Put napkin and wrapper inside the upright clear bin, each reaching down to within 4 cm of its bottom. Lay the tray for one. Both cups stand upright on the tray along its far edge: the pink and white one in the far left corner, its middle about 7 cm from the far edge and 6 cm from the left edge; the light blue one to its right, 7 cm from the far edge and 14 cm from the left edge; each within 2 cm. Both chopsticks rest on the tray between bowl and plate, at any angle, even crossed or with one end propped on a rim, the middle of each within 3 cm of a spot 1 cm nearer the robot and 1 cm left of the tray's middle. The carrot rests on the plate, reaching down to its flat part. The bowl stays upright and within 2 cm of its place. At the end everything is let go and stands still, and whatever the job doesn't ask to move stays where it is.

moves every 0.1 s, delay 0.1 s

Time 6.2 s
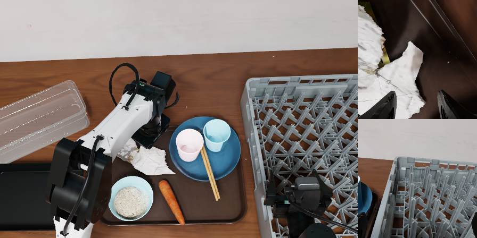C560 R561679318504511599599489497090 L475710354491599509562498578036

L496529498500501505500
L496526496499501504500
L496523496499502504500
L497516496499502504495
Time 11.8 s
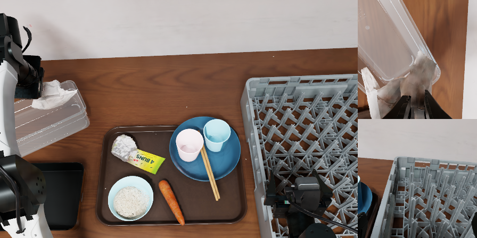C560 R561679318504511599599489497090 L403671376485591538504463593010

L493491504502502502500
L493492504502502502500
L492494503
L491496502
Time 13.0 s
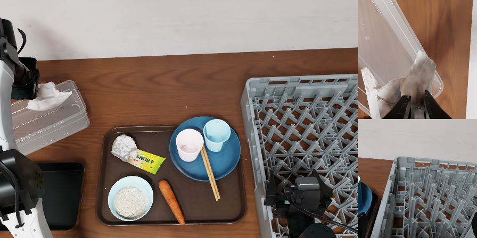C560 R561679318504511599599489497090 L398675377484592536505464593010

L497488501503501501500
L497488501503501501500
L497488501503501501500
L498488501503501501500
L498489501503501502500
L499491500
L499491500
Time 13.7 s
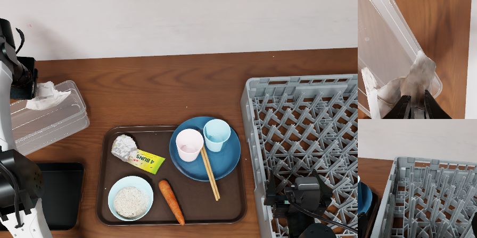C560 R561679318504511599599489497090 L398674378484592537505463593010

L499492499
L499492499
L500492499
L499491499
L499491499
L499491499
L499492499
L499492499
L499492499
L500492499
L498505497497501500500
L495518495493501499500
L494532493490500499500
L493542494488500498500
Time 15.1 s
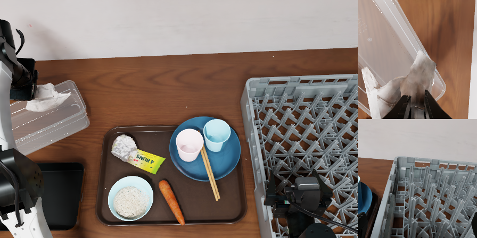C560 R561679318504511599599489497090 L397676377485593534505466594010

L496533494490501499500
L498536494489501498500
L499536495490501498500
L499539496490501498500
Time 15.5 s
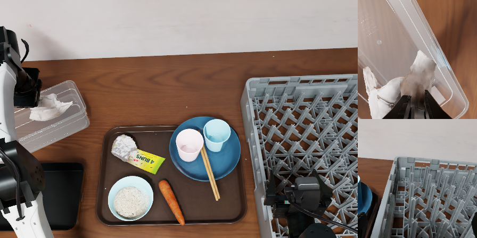C560 R561679318504511599599489497090 L396688376487596524504476597010

L499539497490501498500
L500531497492500498500
L500523498494500499500
L499509500497500500527
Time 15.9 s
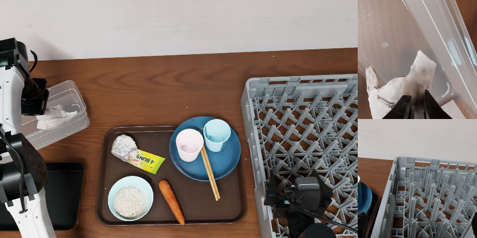C560 R561679318504511599599489497090 L396700375490598514504486599010

L499501501499500500527
L499498501500500501515
hold
hold
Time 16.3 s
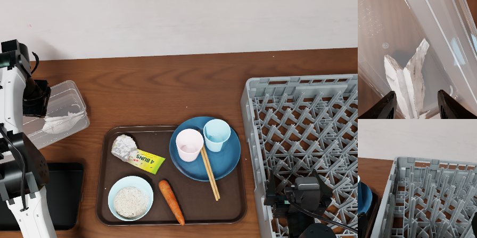C560 R561679318504511599599489497090 L396702375491599513504487599036

hold
R494499508494498500460 L500484499503500501500
R488497516488495500460 L500469500507500502500
R488494516488496500471 L500466499508500502500
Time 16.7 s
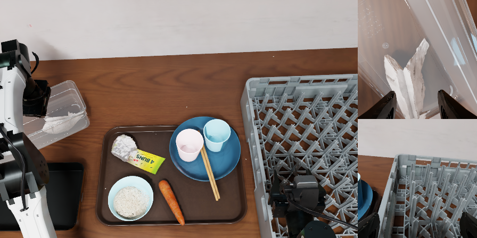C560 R560682319503517598599488499060 L396701375491599513504487599036

R488481518491495500489 L501453497511500503500
R486477521491495500495 L502444498514500504500
R487478519492495500500 L503449496512500504500
R484481521489494500500 L508458493509504504540
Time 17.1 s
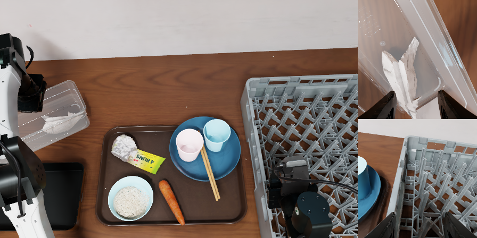C560 R557682325499535594599487506040 L396691375488597522504478597036

R482481524487493501500 L513468490506508504540
R478478530485491501500 L520477487503516505533
R476478531485491502500 L525480486501522506515
R474478531485490502500 L530483485500526506507
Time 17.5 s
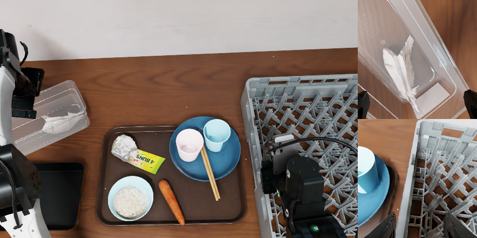C560 R552682331494556583598488515040 L397684373486595528512474596086

R474477531485490502500 L535485485500528506500
R474477532485490502500 L537488484500529506500
R474478532485490502500 L536489483500529506500
R475480530485489502500 L536489483500529506500
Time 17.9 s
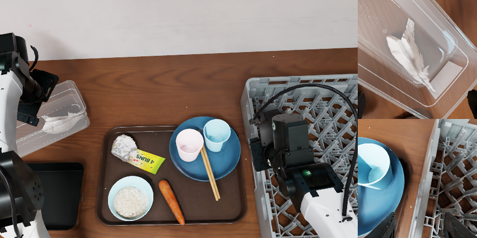C560 R545680340489575565597493525040 L405683368489595528536478590089

R476483529485489503500 L536489482500529506500
R476487528486490503500 L536489482500530506500
R476492527487490503500 L536490482500530506500
R478503523486490503500 L535490483500530505500
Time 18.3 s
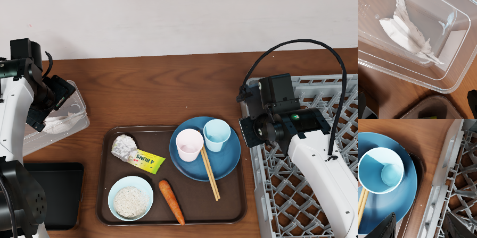C560 R539679347484589544594500534040 L415683363492596528561483578089

R481512519485489502500 L535491482500529505500
R484517515490491502500 L535492481500529505500
R486516514496494503500 L536492481500529505500
R489506509500496503500 L535491481500529505500
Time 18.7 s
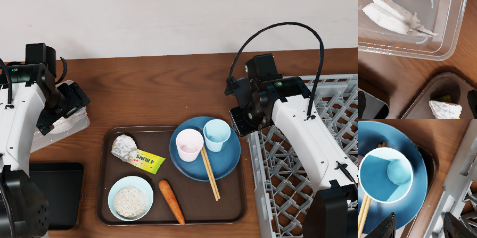C560 R535686352482595525591507540040 L424683359494596526580489559089

R491497508502497503500 L535492481500529505500
R492494506502497502500 L534493479499529505500
R492493506503498502500 L534494478499529505500
R493493506503498502500 L533494477498529506500
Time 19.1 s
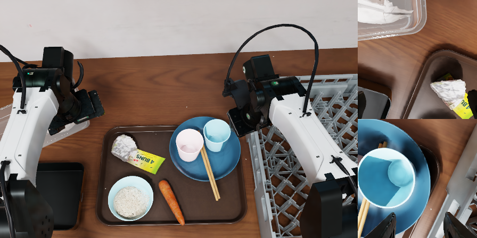C560 R535688352481595524591508541040 L433682355497597526594494535089

R493494506502498502500 L533494476498529506500
R494494505502498502500 L532495477499529505500
R493494506502498502500 L529496478499528505500
R493494506502498502500 L526497480499528505500
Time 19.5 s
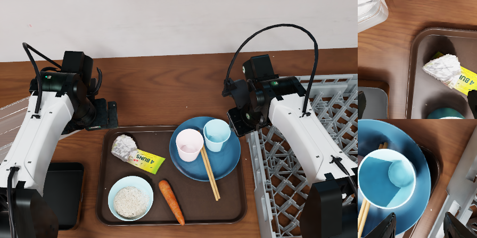C560 R534688352481595524591508541040 L443682350499597523600499508089

R494494506502498502500 L524498481498528506500
R494494506502498502500 L521504483498528506500
R494494506502498501500 L520509484498528506500
R494493506502498501500 L514515489499526505500
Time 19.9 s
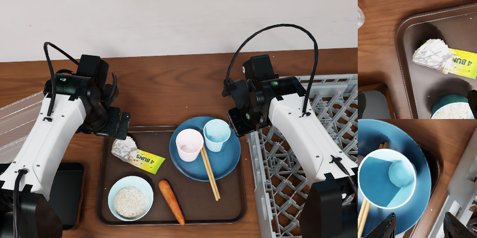C560 R534688352481595524591508541040 L450684347500598519598503481089

R494493506502498502500 L509516494500523505500
R494493505502498501500 L505516496499520504500
R494494505 L504513495499516504500
R494494505 L504514496498511503500
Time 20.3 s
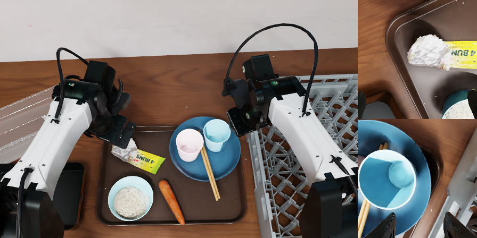C560 R534688353481595524591508542040 L452687347501598519592507462089

R494494505 L504516495498507502500
R494494505 L504517496498505502500
R495494505 L504517495498504501500
R496495504 L504516496498504501500
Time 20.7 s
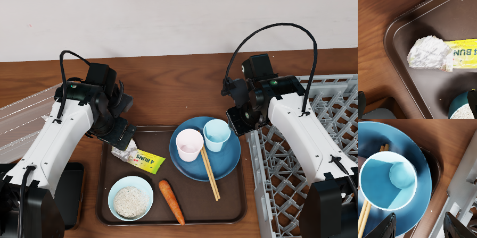C560 R534687353480595525590508542040 L452690347501598519590508457089

R497497502 L504515495498504501500
R498498501 L504513494498503501500
R498499501 L503510494497503501500
R498499501 L503508494498502501500
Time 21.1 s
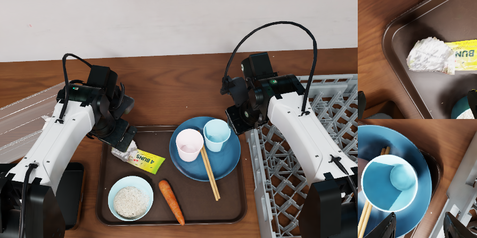C560 R533686354480595525590507543040 L452692347501598519589508455089

R498498501 L504507495498502501500
R498498501 L504506494
R498498501 L504506495
R498499501 L504506494
R498499501 L503506495
R498499501 L503506495
R498499500 L504506495
R498499501 L504506494
R498499500 L504506495
R498498500 L504506495
R498498501 L503506495
R495507503501500501500 L507518494498502502500
R492515506 L511531494498502503500
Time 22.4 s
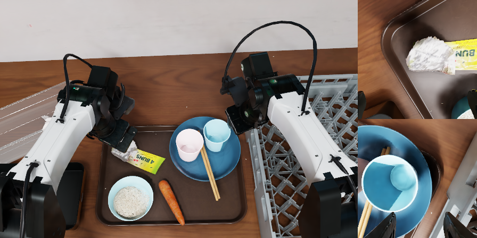C560 R533686354480595526590507543040 L452693348501598519589508455089

R491523506 L512539493497501503500
R493531500497500501500 L510539492496500503500
R495534499496501501500 L505534494497499503500
R496532498496502501500 L504531496497499502500
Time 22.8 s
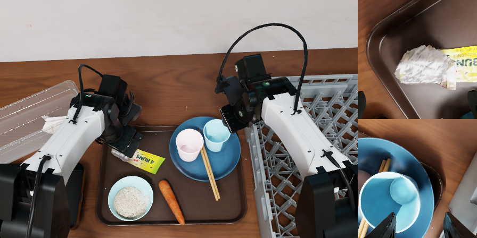C560 R530691358479593529589506545040 L454702348500598519588509453089

R495530498496502501500 L503532496497500502500
R495529498496502500500 L503533496
R496526497496502500500 L502530494
R498524496496502500500 L502526493
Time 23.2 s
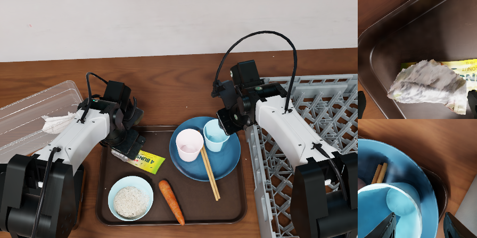C560 R528698360478593529589507545040 L455711350499598518588510453089

R500518495497502500495 L502517493498500501495
R501514494497502500495 L502511493498500501495
R501511494497502500494 L502508493499500501494
R501510494497502500494 L503508493499500501494
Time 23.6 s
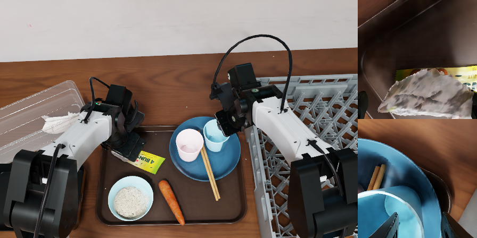C560 R528700360478593528589507545035 L455714350499598518588509453084

R501510494497502500494 L502508492498500501494
R501509494497502500494 L502507492498500501494
R501509494497502500494 L502507492498500501494
R501509494497502500494 L502507492498500501494
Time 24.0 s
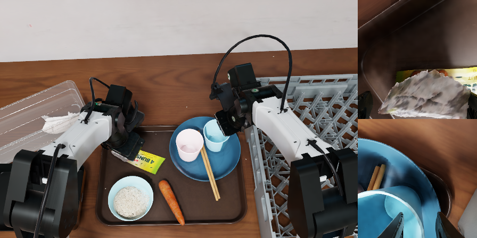C560 R528701360478593528589507545026 L455715350499598518588509453076

R501509494497502500494 L502507492498500501494
R501509494497502500494 L502506493499500501494
R501509494498501500494 L503503496500500501494
R500506496499501500494 L502501498500500500494
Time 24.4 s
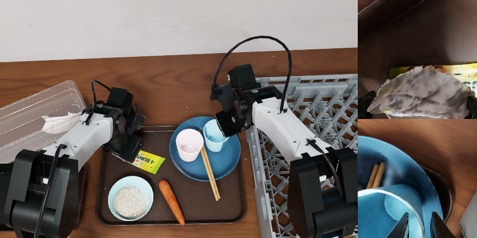C560 R528702359478594527590508544017 L455716348498599516588509453068

R500502498499500500494 L501500500500500500494
R500500500500500500495 L501499500500500500494
R500500500500500500495 L501499500500500500495
R500499500500500500495 L501499500500500500495
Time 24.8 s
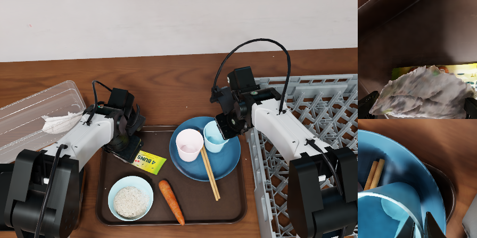C560 R528703358479594526590508543007 L455716348498599516588509453064

R500500500500500500495 L501500500500500500507
R500499501500500500495
R500499500500500500507
R500483500 L501484500
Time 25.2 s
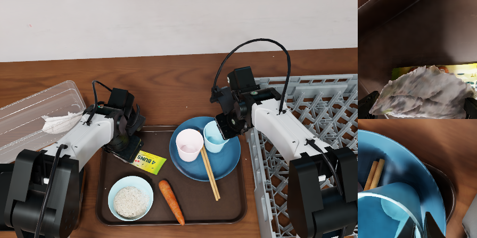C560 R528703358479594526590508543007 L455716348498599516588509453064

R500467500 L500468499501499499500
R500445504 L502449503503499498500
R498426513507500501500 L504432512508499496500
R494419513508500501500 L502420517511498495500
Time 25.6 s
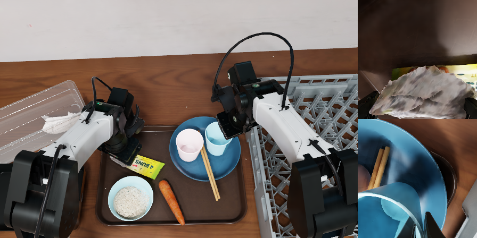C560 R529696355480596519590510543007 L454712344496600508588507453064

R490418512508499501500 L498419517511497495500
R477442511508497501500 L489430517510493496500
R467469511507496501500 L479440517510489496500
R461492506502495500500 L471446517509485497500
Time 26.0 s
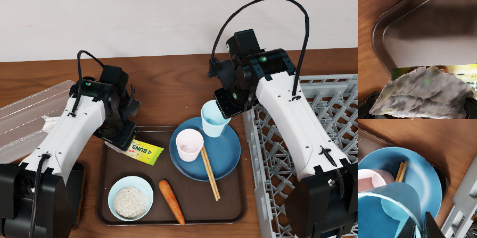C560 R523674358478595524588509546007 L453694347497599512589508455064

R474498504 L478457513508488497500
R474494506503498500500 L475463513509488497500
R471490506504497500500 L468470510508487498500
R463490506504496500500 L460469510508484498500
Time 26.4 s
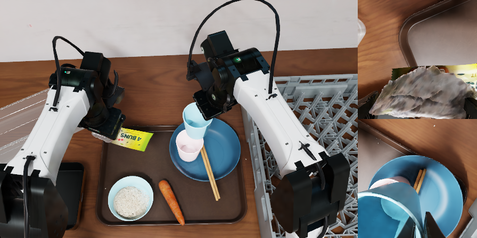C560 R512676358477595521586510551007 L446686350496599515594509467064

R459493505503495500500 L456471511508483498500
R460494505503495500500 L454474510508484499500
R462494506503496500500 L452478509508484500500
R475492506503498500500 L465480506507488500500
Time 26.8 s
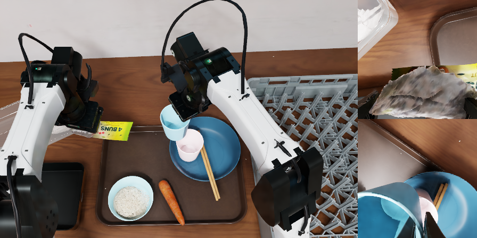C560 R497677357475595519581510557007 L432683352494599516598509483064

R476497506503498500500 L465481505506488500500
R474502507504497500500 L462481507507487500500
R468507506504496500500 L453482508507485500500
R475505505503496500500 L463485507506488500500
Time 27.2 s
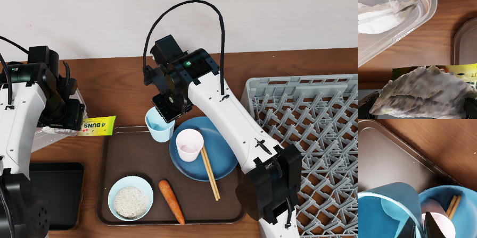C560 R488680357475595518579509561007 L421682352492598517600509496064

R480506506503497501500 L463488508506488500500
R484508508504498501500 L461491509505488500500
R484512508504498501500 L452492510505485500500
R488511503502498500500 L463491508505488501500
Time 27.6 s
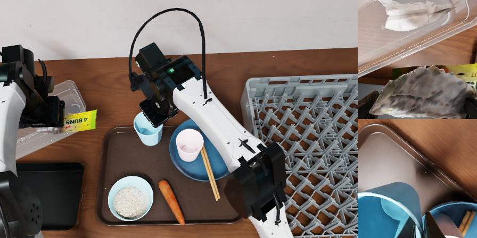C560 R480684358473595518576509564007 L409681352489598518599509509064

R494515500 L463491507505488501500
R499515502 L461490509505488501500
R501516502 L451490509506485501500
R501510501 L461492506504488501500
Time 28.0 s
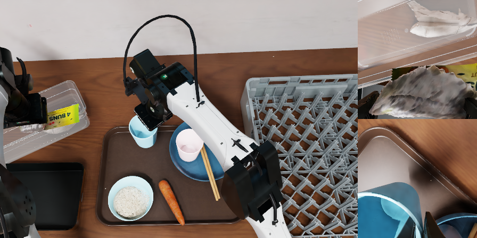C560 R477689358473594518575509566007 L398681354487597519597509522064

R502503500 L462493504504488501500
R501497502 L460494506504487501500
R501496502 L453496505504485501500
R501496502 L462496503503487501500
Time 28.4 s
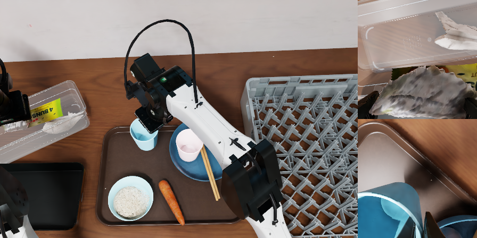C560 R477692358473595517575509566007 L387682355484597519594509534064

R501496502 L467499502502492500500
R501496502 L471500503502496500500
R501496502 L471501503
R501496502 L474502501501499500500
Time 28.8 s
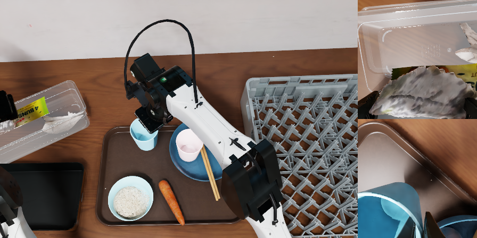C560 R477692358473595517575509566007 L377685356483597517590509542064

R501496501 L479499503
R501496501 L485495503
R501496500 L487495502
R500496500 L487495501
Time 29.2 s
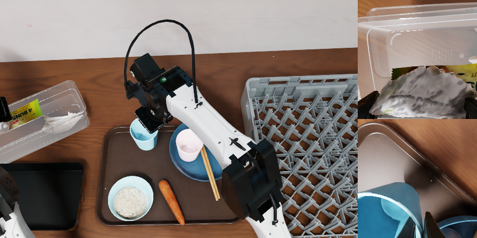C560 R477692358473595517575509566007 L372687356483597515590509543064

R500495500 L486496501502501500500
R500494501 L485497502
R500494501 L485498503
R500494501 L487497502
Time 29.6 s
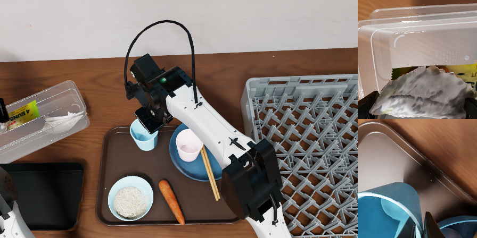C560 R477693358474595517575509566007 L370689356483597515590509543064

R500494501 L489495502
R500494501 L492493502
R500494501 L493492502
R500494501 L493492502
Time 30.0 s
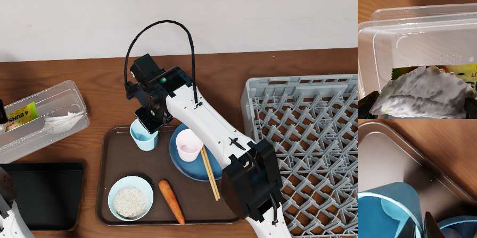C560 R477693358474595517575509566007 L369690356483597514590510543064

R500494501 L493492502
R500494501 L493492502
R500494500 L493492502
R500494501 L493492502
R500495500 L494493501
R500494500 L497495501
R500494500 L499496502
